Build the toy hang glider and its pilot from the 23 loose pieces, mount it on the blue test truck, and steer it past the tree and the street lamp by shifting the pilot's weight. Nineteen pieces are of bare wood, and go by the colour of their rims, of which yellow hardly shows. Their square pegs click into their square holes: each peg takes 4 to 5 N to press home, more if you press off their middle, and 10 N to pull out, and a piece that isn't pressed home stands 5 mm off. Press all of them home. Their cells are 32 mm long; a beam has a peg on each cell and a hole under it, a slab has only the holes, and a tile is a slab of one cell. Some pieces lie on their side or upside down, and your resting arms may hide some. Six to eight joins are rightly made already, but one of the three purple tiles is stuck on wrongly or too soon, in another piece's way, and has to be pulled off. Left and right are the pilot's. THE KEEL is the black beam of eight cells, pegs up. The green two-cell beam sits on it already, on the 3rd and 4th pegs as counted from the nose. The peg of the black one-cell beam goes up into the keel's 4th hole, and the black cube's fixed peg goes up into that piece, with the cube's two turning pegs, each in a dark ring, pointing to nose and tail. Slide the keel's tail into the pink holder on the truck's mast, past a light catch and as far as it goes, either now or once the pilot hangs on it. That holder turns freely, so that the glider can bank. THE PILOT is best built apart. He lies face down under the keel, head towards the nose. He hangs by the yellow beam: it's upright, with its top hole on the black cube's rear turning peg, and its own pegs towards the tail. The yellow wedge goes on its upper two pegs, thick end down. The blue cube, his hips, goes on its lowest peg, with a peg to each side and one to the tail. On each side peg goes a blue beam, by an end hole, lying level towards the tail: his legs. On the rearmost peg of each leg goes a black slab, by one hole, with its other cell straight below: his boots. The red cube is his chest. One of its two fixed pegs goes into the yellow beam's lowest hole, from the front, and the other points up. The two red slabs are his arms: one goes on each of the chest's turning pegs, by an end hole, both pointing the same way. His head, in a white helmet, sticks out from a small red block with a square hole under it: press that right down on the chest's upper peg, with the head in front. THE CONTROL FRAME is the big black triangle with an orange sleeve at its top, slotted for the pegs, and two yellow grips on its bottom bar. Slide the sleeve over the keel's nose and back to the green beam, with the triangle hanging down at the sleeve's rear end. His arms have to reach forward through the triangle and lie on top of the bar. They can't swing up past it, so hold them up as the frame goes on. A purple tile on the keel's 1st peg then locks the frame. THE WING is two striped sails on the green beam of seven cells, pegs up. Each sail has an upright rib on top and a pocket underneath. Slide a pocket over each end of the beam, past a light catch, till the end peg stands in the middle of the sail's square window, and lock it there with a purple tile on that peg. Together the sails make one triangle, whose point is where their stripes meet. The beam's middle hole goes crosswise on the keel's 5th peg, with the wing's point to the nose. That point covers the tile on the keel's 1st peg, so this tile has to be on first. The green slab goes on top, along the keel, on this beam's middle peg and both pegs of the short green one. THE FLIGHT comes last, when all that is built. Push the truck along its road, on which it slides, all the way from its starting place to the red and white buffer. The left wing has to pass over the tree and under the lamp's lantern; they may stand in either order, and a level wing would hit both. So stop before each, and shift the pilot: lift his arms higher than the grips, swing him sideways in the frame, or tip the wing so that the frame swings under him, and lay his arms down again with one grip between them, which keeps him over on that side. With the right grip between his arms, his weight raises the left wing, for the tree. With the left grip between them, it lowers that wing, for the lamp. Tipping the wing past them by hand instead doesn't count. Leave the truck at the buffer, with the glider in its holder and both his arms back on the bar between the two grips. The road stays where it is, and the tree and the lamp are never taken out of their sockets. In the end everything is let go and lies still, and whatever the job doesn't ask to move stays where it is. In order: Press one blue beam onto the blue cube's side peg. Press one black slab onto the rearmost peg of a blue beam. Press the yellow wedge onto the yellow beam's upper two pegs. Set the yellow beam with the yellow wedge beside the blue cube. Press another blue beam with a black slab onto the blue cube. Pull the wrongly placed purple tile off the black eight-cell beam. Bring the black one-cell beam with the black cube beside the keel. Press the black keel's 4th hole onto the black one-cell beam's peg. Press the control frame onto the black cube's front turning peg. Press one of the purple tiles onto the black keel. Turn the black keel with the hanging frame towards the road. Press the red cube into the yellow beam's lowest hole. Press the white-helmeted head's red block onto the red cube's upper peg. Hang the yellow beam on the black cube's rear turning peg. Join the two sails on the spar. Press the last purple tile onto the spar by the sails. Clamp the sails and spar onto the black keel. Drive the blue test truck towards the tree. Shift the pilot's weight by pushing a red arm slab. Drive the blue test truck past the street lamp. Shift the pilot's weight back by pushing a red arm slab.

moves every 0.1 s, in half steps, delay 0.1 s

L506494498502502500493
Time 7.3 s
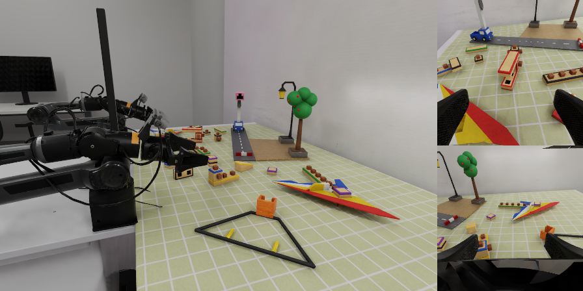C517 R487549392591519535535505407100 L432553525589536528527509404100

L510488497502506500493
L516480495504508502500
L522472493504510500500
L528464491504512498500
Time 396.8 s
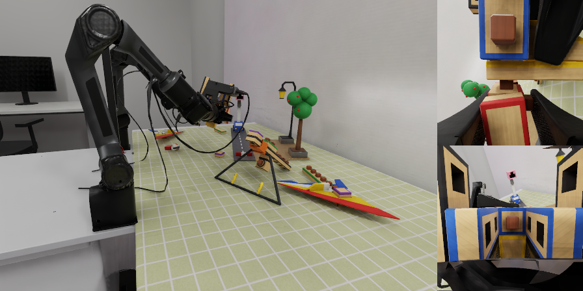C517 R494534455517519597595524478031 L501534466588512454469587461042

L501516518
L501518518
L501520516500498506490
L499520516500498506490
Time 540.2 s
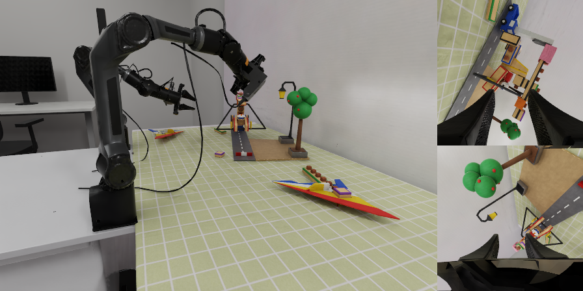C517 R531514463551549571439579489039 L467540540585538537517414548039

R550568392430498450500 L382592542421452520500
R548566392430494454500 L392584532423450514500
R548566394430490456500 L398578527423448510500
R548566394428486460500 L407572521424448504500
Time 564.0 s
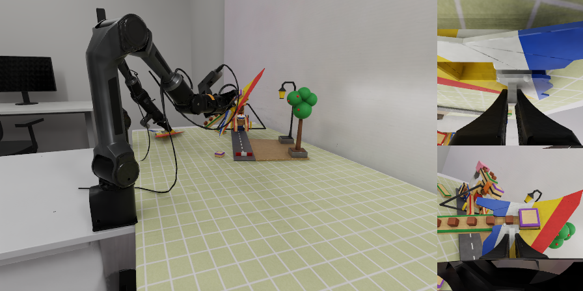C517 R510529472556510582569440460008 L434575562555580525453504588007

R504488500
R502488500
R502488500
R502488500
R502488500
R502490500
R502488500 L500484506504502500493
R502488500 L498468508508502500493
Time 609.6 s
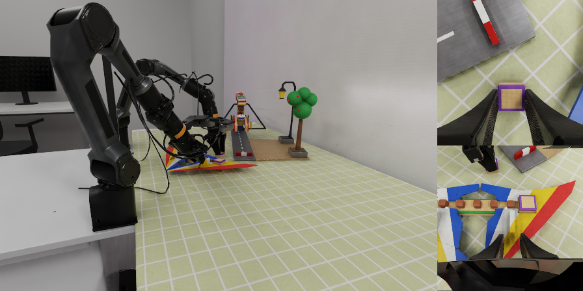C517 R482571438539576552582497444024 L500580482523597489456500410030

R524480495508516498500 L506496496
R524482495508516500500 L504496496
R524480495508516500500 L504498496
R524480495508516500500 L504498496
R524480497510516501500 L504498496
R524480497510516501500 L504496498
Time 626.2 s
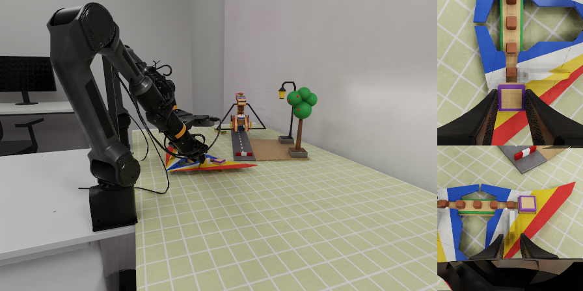C517 R482571438539576552582496444024 L460571474523596486442502419031

R524482495508516500500
R524482495508516500500
R524482495508516500500
R522482495508516500500
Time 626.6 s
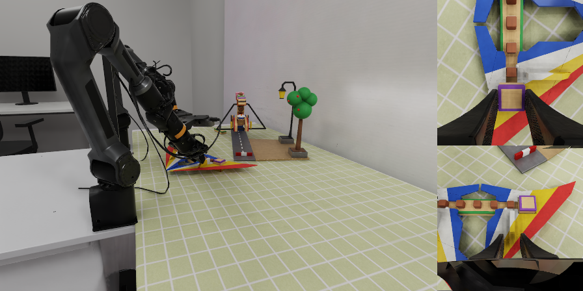C517 R482571438539576552583496444024 L460571474523596486442502419031

R522482497508516500500
R522482497508516500500
R524482495508516500500
R524480495508516500500
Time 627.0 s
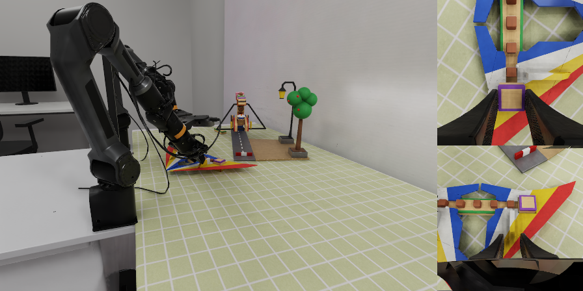C517 R482571438539576552583496444024 L460571474523596486442502419031

R524480497510518501500
R524480497510516501500
R524480497510518501500
R524480497508516500500
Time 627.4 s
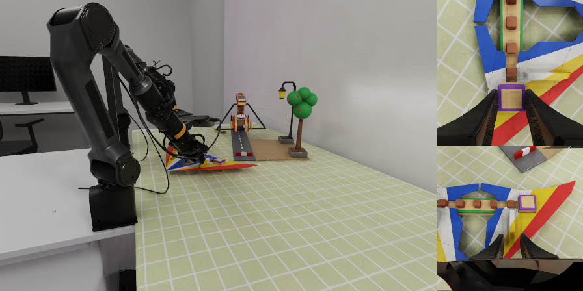C517 R482571438539576552582496444024 L460571474523596486442502419031

R524480497508516500500
R524480497508516500500
R524480497510516501500
R524480499510516499500
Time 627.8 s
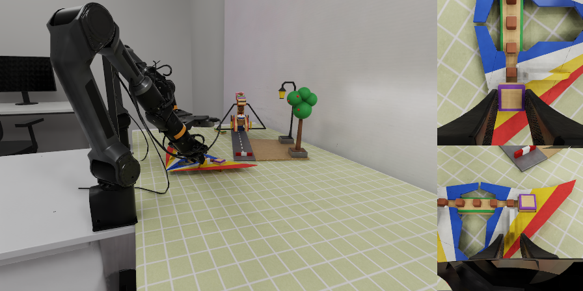C517 R482571438539576552583496444024 L460571474523596486442502419031

R524478499510516499500
R526480497510516501500
R524482495508516500500
R524482497508516498500
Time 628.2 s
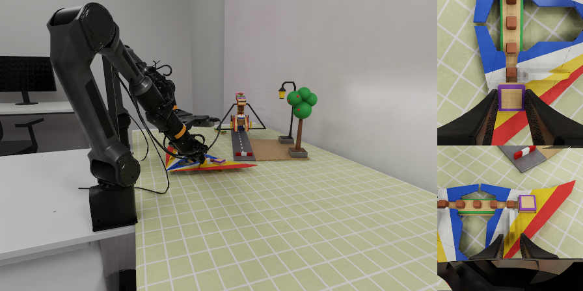C517 R482571438539576552582497443024 L460571474523596486442502419031

R524480495508516498500
R524480497508516500500
R524482495508516500500
R524482495508516500500
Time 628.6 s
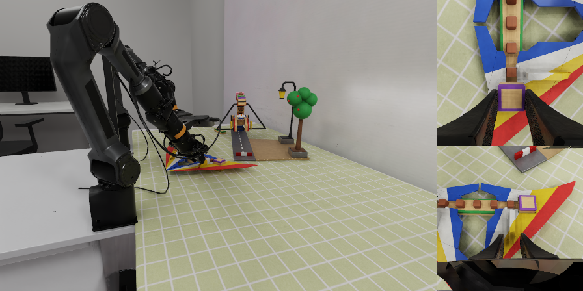C517 R482571438539576552583496444024 L460571474523596486442502419031

R524480497510516501500
R524480497510516501500
R524480497508516500500
R524480497508516498500
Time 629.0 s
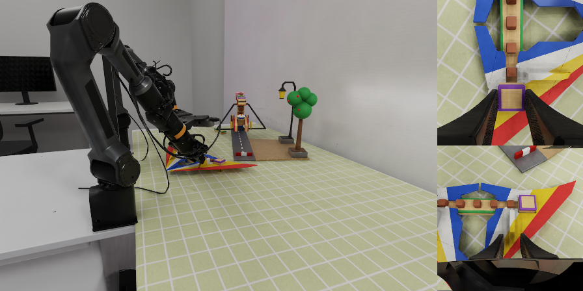C517 R482571438539576552583496444024 L460571474523596486442502419031

R524480497508516498500
R524480497510516501500
R526480497510516501500
R524480497510516501500 L500502500
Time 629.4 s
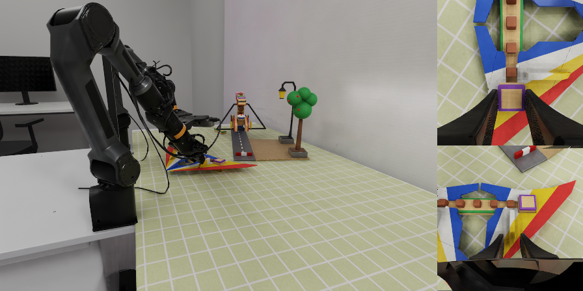C517 R482571438539576552583496444024 L460571474523596486442502419031

R524480497508516498500
R524480495508516498500 L500506500
R524480495508516500500 L500508500
R524482495510516501500 L502508500
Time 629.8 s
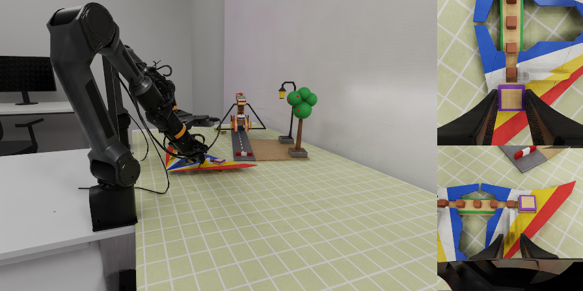C517 R482571438539576552583496444024 L460572474523596486442502419031

R524480497510516501500 L502508500
R524480497510518501500 L500508500
R524482495508518500500 L500510500
R524482495508516500500 L500510500
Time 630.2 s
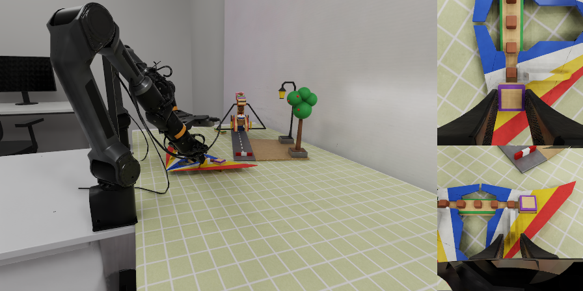C517 R482571438539576552583496444024 L461572474523596486442502419031

R524482495508516500500 L500510500
R524480497508516500500 L498510502
R524480497508516500500 L498510502
R524480497510516501500 L498510502
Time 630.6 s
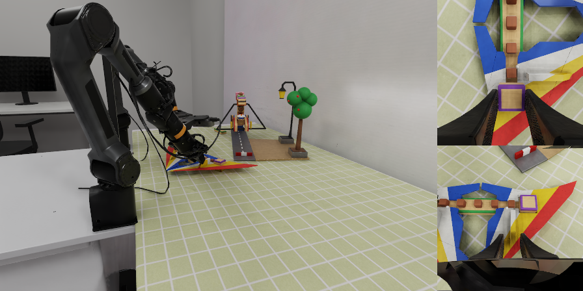C517 R482571438539576552583496444024 L461572474523596486442502419031

R524480499510516501500 L498510502
R524480499510518501500 L498510502
R526480497510518499500 L498510502
R524480497508516498500 L496510502
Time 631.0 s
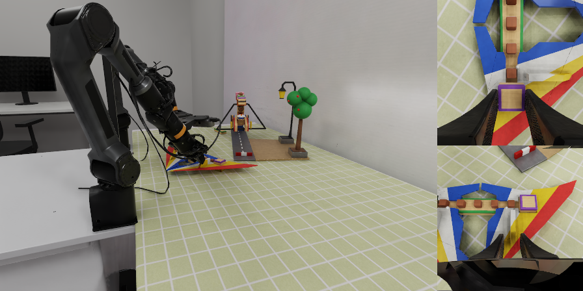C517 R482571438539576552582496443024 L461572474524596485442502419031

R524480495508516500500 L496510502
R524482495508516498500 L496510502
R524480495508516500500 L496510502
R526480497510518501500 L496510502
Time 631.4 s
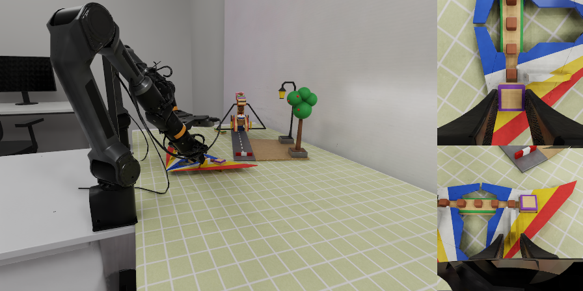C517 R482571438539576552583496444024 L461572474524596485442502419031

R526480495508514498500 L496510504
R524480497510516501500 L496510504
R524480497508516500500 L496510504
R524480497508516500500 L496510502
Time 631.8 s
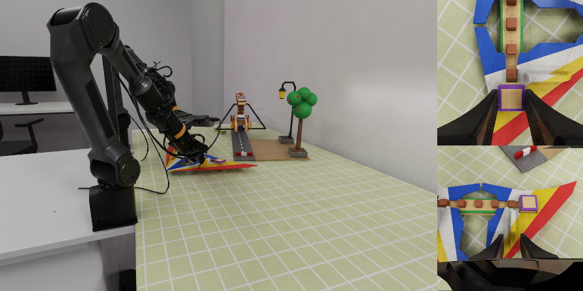C517 R482571438539576552583496444024 L461572474524596485442502419031

R524480495508516498500 L496510502
R524480497510516501500 L496510502
R526480497510518501500 L496510504
R524480497510516501500 L496510504
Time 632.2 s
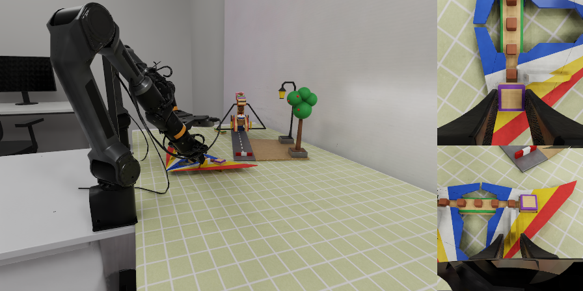C517 R482571438539576552583496444024 L461572474524596485442502419031

R526480497508516498500 L496510502
R524480497508516498500 L496510502
R524480497508516498500 L496510502
R526480497510516501500 L496510504
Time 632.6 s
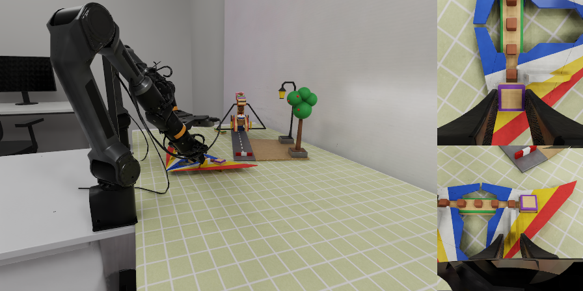C517 R482571438539576552583496444024 L461572474524596485442502419031

R526480495510518501500 L496502504
R524480497510516501500 L494494504
R524480495508516500500 L494488504
R524480497508516500500 L494482504
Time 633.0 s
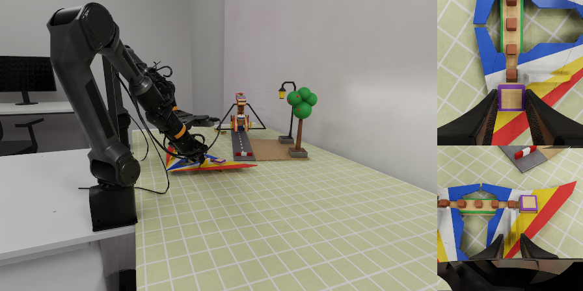C517 R482571438539576552583496444024 L461572474524596485442502419031

R526480495508516498500 L496480504
R526480497510518501500 L498476502
R524480497510518501500 L502476502
R524480497510516501500 L506478500
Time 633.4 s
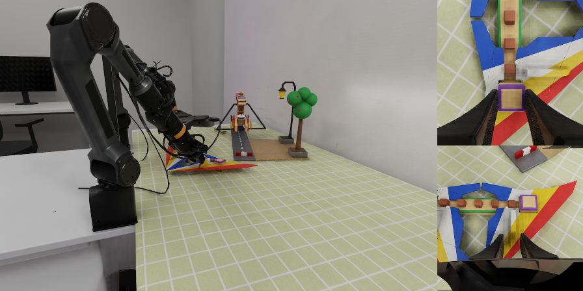C517 R482571438539576552583496444024 L460572474521597486442501419031

R524480497508516498500 L506478500
R524480497508516498500 L506480500
R524480497508516498500 L506480500
R526480495508516500500 L506480500
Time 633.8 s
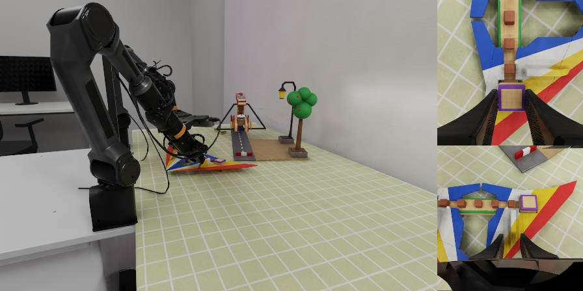C517 R482571438539576552583496444024 L460572474521597486442501419031

R526480495510518501500 L506480500
R526480497510516501500 L506480500
R526480497510518501500 L506484500
R524480497508516500500 L504490502
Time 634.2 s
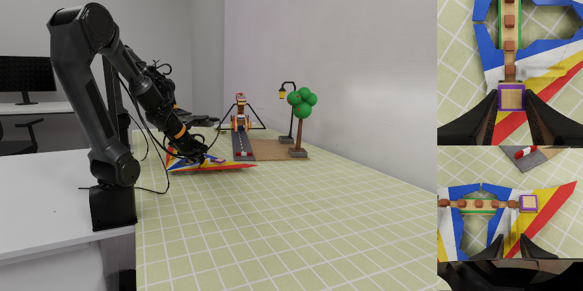C517 R482571438539576552583496444024 L460570474522597486442501419031

R526480495508516498500 L502496502
R524480497508516498500
R524480497510516501500
R524480497510516501500
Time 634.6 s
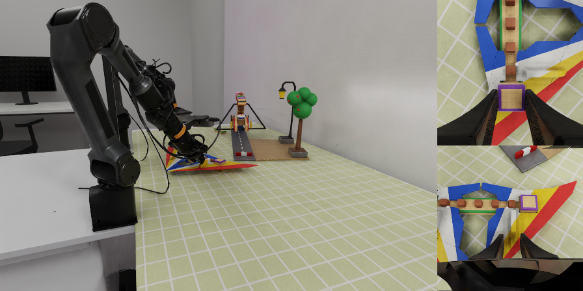C517 R482571438539576552583496444024 L460569474522596486442502419031

R524480497508516500500
R526480495508516500500
R526480495508516498500
R526480497510518501500
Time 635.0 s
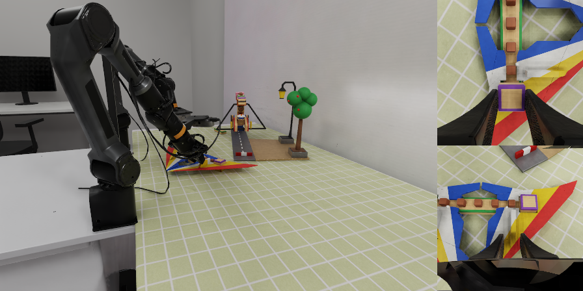C517 R482571438539576552583496444024 L460569474522596486442502419031

R526480497510518501500
R524480497510516501500
R524480497510516499500
R524480497508516498500
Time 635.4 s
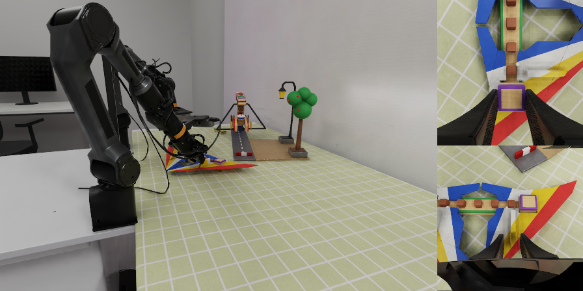C517 R482571438539576552583496444024 L460569474522596486442502419031

R526480497508516500500
R524482495508516500500
R524480497508516500500
R524480497510516501500
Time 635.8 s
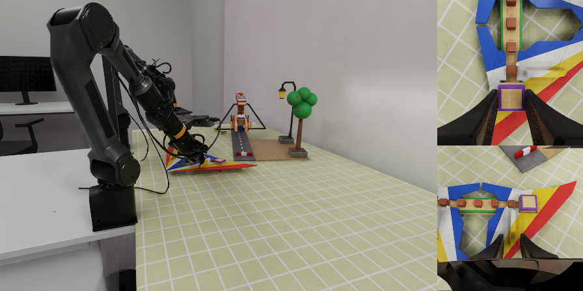C517 R482571438539576552583496444024 L460569474522596486442502419031

R524480497510516501500
R524480497510518501500
R526480497510518501500
R526480497508516498500
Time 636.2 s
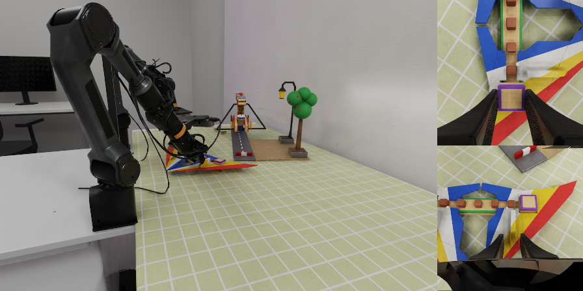C517 R482571438539576552583496444024 L460569474522596486442502419031

R524480497508516498500
R524480497508516500500
R526480495508516500500
R526480497508516500500
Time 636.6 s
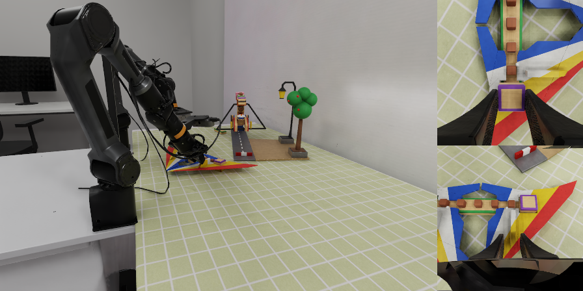C517 R482571438539576552583496444024 L460569474522596486442502419031

R524480497510516501500
R526478497510518499500
R526478497510518499500
R526480497510518499500
